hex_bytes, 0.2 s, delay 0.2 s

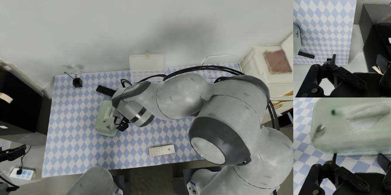R -150 910 264, -57 81 -13, 17 27 95, 87. L -524 684 92, -6 87 48, -99 0 -12, 88. Camera 950, 0 91 41, 100 0 0

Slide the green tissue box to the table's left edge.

93080B8BE8297F17B1019800800800800800800000
